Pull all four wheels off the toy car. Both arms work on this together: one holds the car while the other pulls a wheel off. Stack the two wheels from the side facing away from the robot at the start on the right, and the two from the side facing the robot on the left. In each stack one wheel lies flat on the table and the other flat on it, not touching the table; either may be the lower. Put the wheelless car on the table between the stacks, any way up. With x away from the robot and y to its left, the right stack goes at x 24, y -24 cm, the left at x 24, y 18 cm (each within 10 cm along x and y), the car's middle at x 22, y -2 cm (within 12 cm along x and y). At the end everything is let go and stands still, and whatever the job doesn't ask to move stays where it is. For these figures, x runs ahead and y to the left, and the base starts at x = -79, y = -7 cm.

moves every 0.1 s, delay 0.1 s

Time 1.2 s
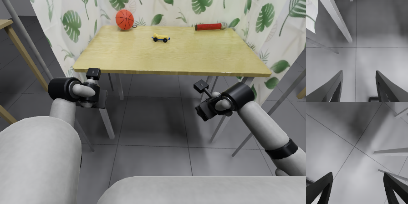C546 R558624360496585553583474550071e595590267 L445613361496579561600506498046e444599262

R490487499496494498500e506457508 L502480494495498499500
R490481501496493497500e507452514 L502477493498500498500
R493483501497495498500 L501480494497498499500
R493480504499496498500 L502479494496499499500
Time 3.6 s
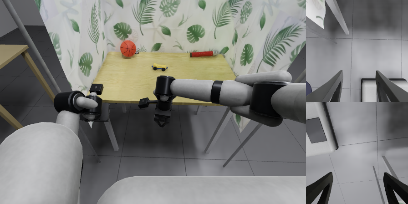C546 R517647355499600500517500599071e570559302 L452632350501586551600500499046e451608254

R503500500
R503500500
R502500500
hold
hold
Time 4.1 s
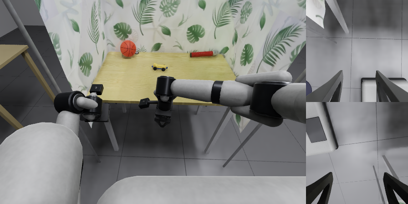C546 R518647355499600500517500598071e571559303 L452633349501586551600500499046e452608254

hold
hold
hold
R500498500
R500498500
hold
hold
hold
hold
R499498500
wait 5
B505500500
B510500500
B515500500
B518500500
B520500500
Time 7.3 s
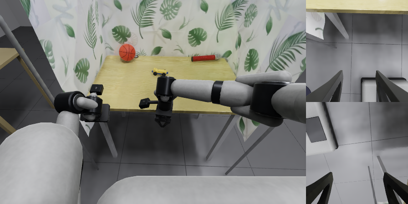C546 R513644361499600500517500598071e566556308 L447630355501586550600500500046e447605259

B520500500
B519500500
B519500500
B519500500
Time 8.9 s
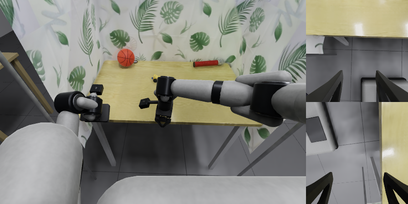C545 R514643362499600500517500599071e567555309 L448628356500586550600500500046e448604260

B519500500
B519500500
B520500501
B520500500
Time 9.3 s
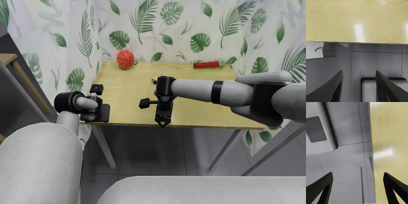C546 R511645359499600500516500599071e564557308 L445631353500586550600500501046e446606257

B520500500
B520500500
B519500500
B519500500
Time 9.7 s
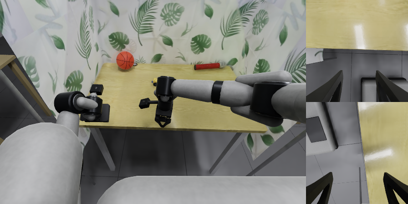C545 R515643364499600500517500598071e567555312 L448628359501586550600500499046e448604263

B519500500
B520500500
B520500500
B520500500
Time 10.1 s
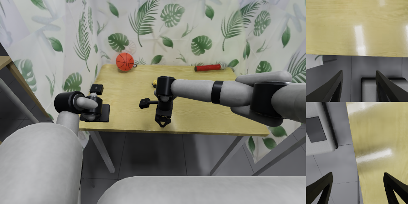C546 R514644361499600500518500598071e566556308 L448630356501586550600500499046e447605260

B520500500
B520499500
B519499500
B519499500
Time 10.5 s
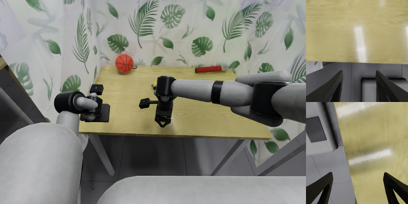C546 R512639360499600500517500599071e565551308 L446625354500586550600500500046e446600258

B519500500
B520500500
B520500500
B520500500
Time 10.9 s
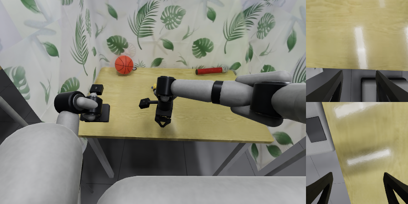C546 R513643360499600500518500598071e565555307 L447629355501586550600500499046e446604259

B520500500
B520500500
B519500500
B519500500
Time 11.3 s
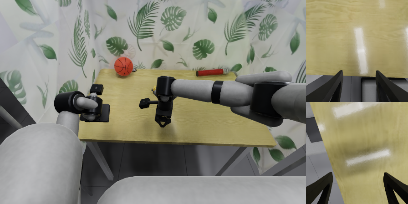C546 R514640361499600500518500598071e566552308 L448626356501586550600500499046e447601260

B519500500
B519500500
B520500500
B520500500
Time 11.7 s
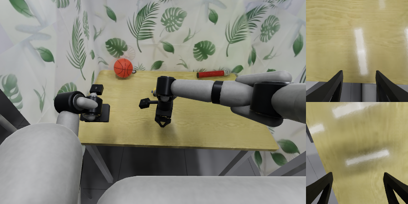C546 R510639362499600500517500599071e563551309 L444624356500586550600500500046e444600260

B520500500
B520500500
B520500500
B519499500
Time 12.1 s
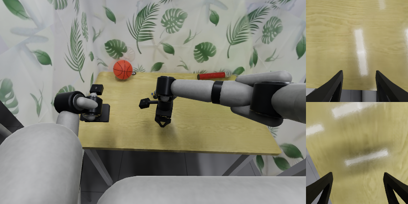C546 R513644360499600500517500599071e565556308 L446630354500586550600500500046e447605259

B519499500
B519500500
B520500500
B520500500
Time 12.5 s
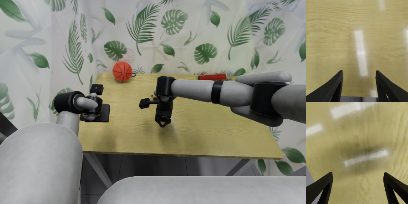C546 R515644358499600500517500599071e567556305 L448630352500586550600500500046e448605256

B520500500
B520500500
B520500500
B519500500
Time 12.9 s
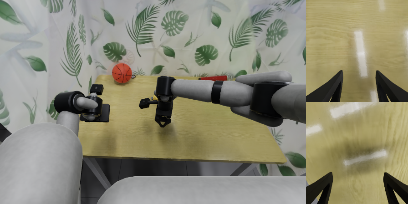C545 R515641361499600500517500599071e567553308 L448626355500586550600500500046e448602259

B519500500
B519500500
B520500500
B520499500
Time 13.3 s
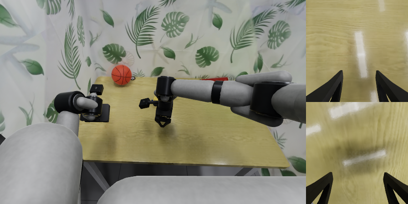C546 R515641357499600500517500598071e567553305 L448627352501586550600500499046e448602256

B520499500
B520500500
B519500500
B519500500
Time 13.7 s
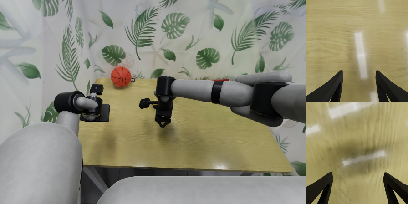C545 R516643362499600500518500598071e568555309 L450629357501586550600500499046e449604261

B519500500
B520500500
B520500500
B520500500
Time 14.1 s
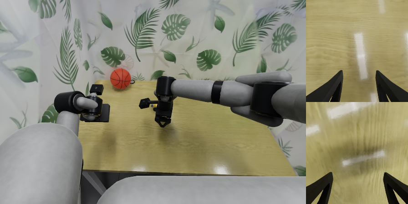C546 R512645360499600500517500598071e564557307 L445630354501586550600500499046e445605258

B520500500
B520500500
B519500500
B519499500
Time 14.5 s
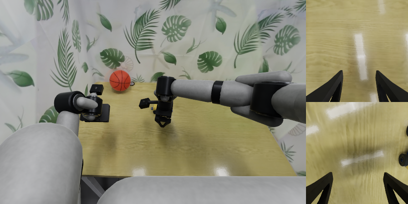C545 R509639364499600500517500599071e562551312 L443624358500586550600500500046e443599262

B519499500
B520500500
B520500500
B520500500
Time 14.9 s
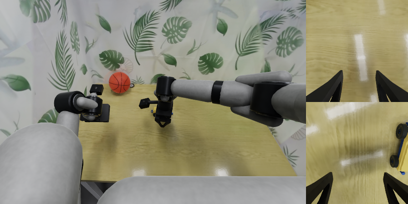C546 R515643361499600500517500599071e567555309 L449629355500586550600500500046e448604259

B520500500
B520500500
B519500500
B519500500
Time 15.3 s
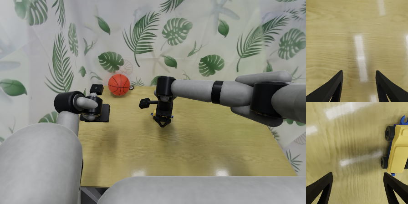C546 R511645355499600500517500599071e563557303 L445630349500586550600500500046e445606253

B519500500
B519500500
B520500500
B520500500
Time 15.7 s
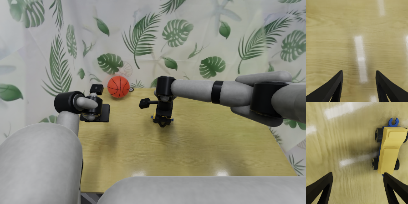C546 R513644359499600500517500598071e566556306 L447629353501586550600500500046e447604257

B520500500
B520500500
B520499500
B519499500
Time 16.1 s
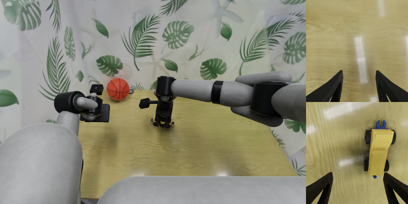C546 R515642360499600500518500598071e567554308 L449628355501586550600500499046e448603259

B519499500
B519500500
B520500500
B520500500
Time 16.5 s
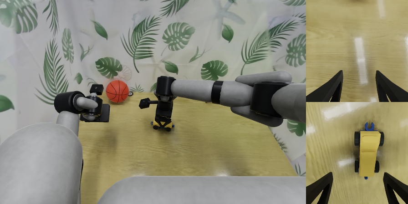C546 R516642361499600500517500599071e569554308 L450628355500586550600500500046e450603259

B520500500
B515500500
B510500500
hold
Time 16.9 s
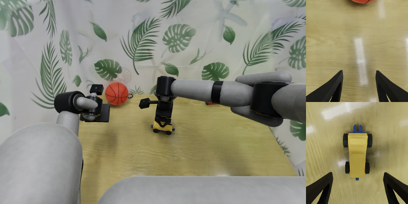C547 R516646358499600500517500599071e568558305 L449631352500586550600500500046e450606255

hold
hold
hold
R500509499
R500520497
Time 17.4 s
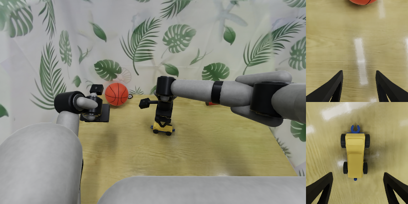C546 R516644360500600500516500599071e568556308 L449629353500586550600500501046e450604257

R500526496
R496523495
R496517498
R497512499
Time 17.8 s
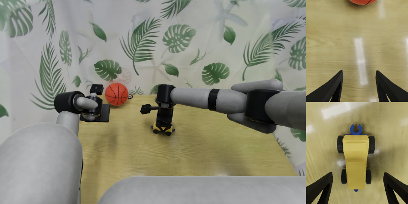C546 R517653359501600500517500599071e566561307 L449629353500586550600500501046e450604257

R498508500
R498506500
R498506501
R497507500
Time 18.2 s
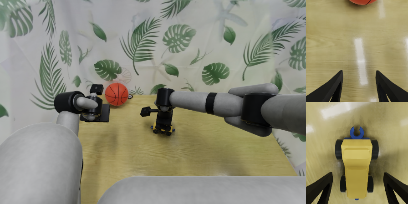C546 R516656359500600500517500599071e565563306 L449629353500586550600500501046e450604257

R498507500
R498507500
R498505501
R498502500
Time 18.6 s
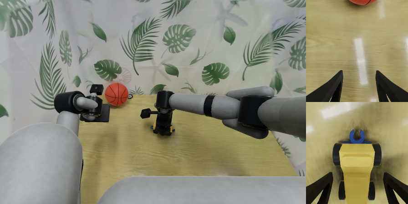C546 R516659359500600500517500599071e564564306 L449629353500586550600500501046e450604257

R498499501
R498499501
R498499501
R498499501
hold
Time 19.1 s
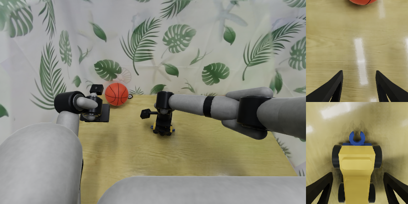C546 R516660359500600500516500599071e563565306 L449629353500586550600500501046e450604257

hold
hold
R499499499500501500460
R499499499500501500460
R499499498499500500460
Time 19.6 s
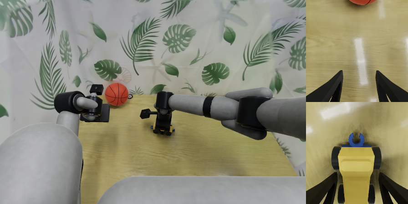C546 R516660359500600501517500599048e563565306 L449629353500586550600500501046e450604257

R500499499499500500473
R501498500500500500480 L502499500
R501497499500500500480 L503499500
R501492499502499500480 L514498499500503499500
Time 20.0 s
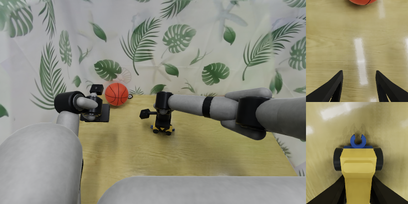C546 R515660359500600500517500599031e563565306 L449629353500586551600499501046e450604257

R501487499505498501490 L524498498499506499500
R507485498508496501490 L533498497498509498500
R513485496510495501490 L534496497498509498500
R515489493508496501490 L530496498498508498500
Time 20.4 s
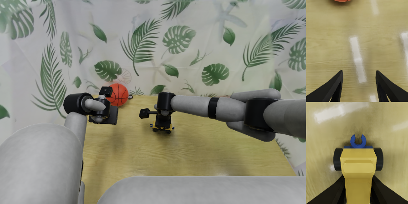C546 R515657359497599510512491599030e569565305 L460632352507587548600496492046e451605258

R521492493509496501490 L532495498498508498500e502492504
R522494490511495501490 L534493499499509498500
R521496489510494502490 L532496498499508498500
R523498489510494502490 L532496498498508498500
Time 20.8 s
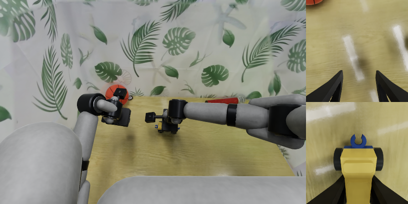C546 R518653353493596525507475597030e577562295 L471630349518588544597492476046e446602258

R523496491512494502490 L535496498498509498500
R521495489511495501490 L533495499499508498500
R521494489511494501490 L531495500499508498500
R521494490512493502490 L533498499498509498500
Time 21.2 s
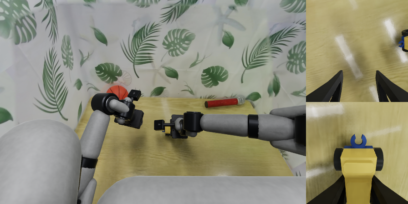C545 R527654352489592539501461592030e589563292 L485632349525588539593488466046e450602262

R522496490511494502490 L532496499499508498500
R523497490510495501490 L532496500499508498500
R520495490511494502490 L535497499498509498500
R519495490511494502490 L533497500499508498500
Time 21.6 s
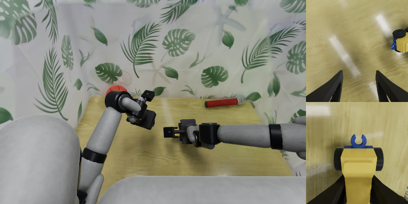C545 R535653350483583552495446584030e598561285 L499633348532589533588485455046e452601266

R521496489511494502490 L533496500499508497500
R520495488512494502490 L535497499499509497500
R519495488511495502490 L534496500499509497500
R519495488510494502490 L534495500499509497500e515497514
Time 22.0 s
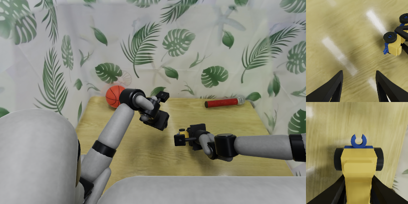C545 R543651346476573564490432573030e604558279 L513633346539588526581480445046e455599272

R519494489511493502490e516499478 L535496500499509498500e517497514
R521495490511495501490e515502477 L536496497498509497500
R522498487510495502490 L535496499498508497500
R519497485511494503490 L535496500499508497500
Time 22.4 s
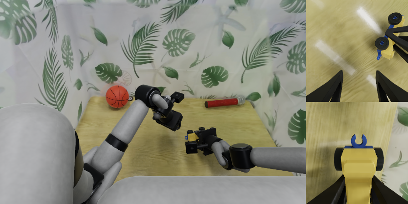C545 R551649343468561573486421560030e610558271 L526633345545588518573476436046e459597277

R521495490511495502490 L536495499499509497500
R523496491511495501490e516514463 L534496498499509497500
R520497486511494502490 L534497498499509497500
R517506475507494502490 L533497496499509497500
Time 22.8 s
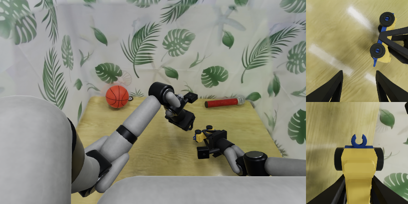C545 R559644344461544581484410541031e614561261 L540633344550586510564471428046e463593284

R512512472503495502490 L528499494500508498500
R507506480503496502490 L525500492500507498500
R504503485503496502490 L522501490499506498500
R502500489503497502490 L517501493499505498500e501489511
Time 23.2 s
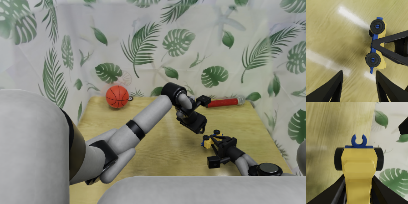C545 R566646338455535582483406531031e616570246 L552634339554584502554468422046e466589289

R499500492 L511499498500503499500e498489510
R495501492 L506499498501502500500
R496497498e498506489 L506500497501502500500
R496496500e497508487 L507501494
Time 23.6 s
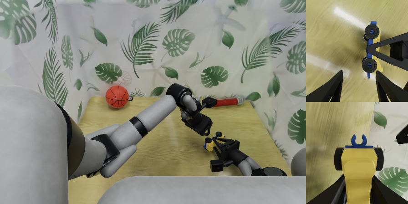C545 R567646336454534582483406529031e615573241 L556634338555584500550467420046e467587291

R496500497 L506501496500502499500
R493502494 L508500495e499492507
R498497500 L507501495499502500500e499491507
R500496501e494511484 L505499498500502500500
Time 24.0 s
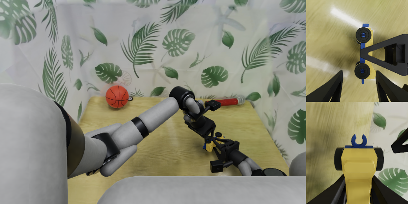C545 R566647335454534582484406530031e615575238 L559635335556583498548466419046e467586292

R500497501e493514481 L503500499
R498502496 L502498499
R497504494
R503497502
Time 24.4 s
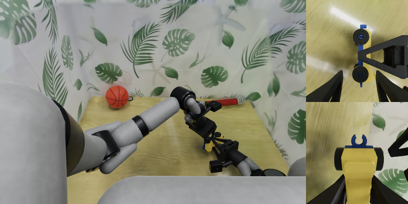C545 R565647335453534582485406531031e613577235 L559635335556583497547466419046e467585293

R504496504
R501497502
hold
hold
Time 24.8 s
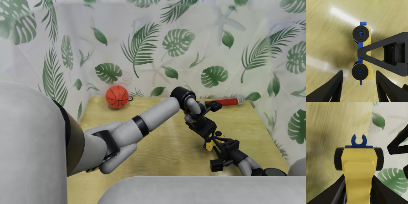C545 R566646336454534582484406530031e613578235 L559635335556583497547466419046e467585293

R500498500
R500498500
hold
hold
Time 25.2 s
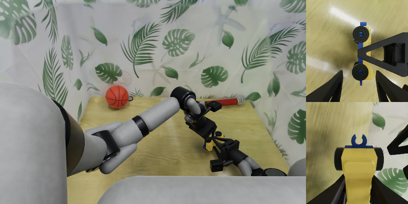C545 R566646336454534582484406530031e613578234 L559635335556583497547466419046e467585293

hold
R500498500
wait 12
L501503499
L502506498
L502508497
L502507497
L503507496
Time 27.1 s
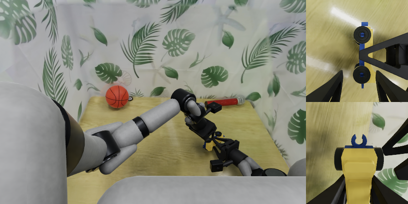C545 R566646335454534582484406530031e613578234 L560638335556583498547467418046e468585292

L503507496
L502506497
L502503498
hold
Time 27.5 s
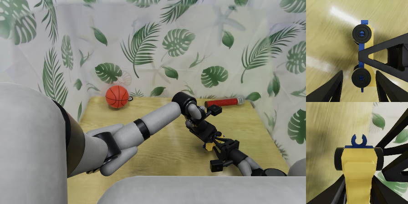C545 R566646335454534582484406530031e613578234 L560640334556583498547466418046e468585292

hold
hold
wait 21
L500498499500500500464
L500497499500500500464
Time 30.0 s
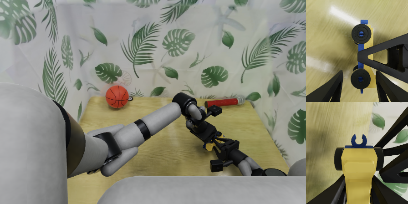C545 R566646335454534582484406530031e613578234 L560641333556583497547466419039e468586292

L500497499500500500477
L498498500500500501485
L497494502500500501485
L497489503500500500485
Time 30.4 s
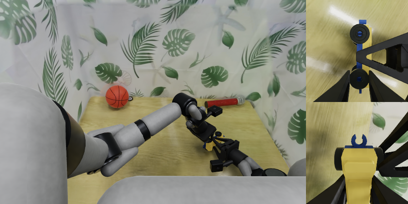C545 R566646335454534582484406530031e613578234 L561641333556583497547465418026e468586292

L496483505
L497478506
L498484505
L498492503
